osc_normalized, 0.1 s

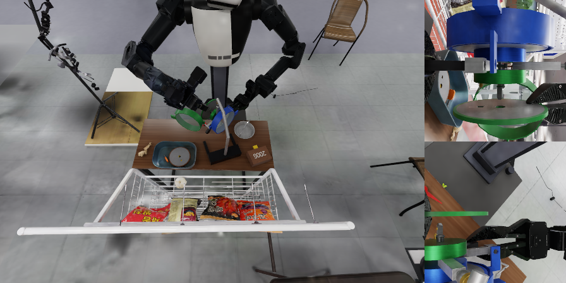R 418 -94 289, -39 42 -82, 73 68 0, 5. L 391 22 169, 68 -73 -5, -73 -68 0, 11. Camera 955 -73 953, -46 1 -89, 3 100 0

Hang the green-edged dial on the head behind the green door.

[0.002, 0.004, 0.004, 0.000, 0.000, 0.000, 1.00, 0.000, 0.000, 0.000, 0.000, 0.000, 0.000, 1.00]
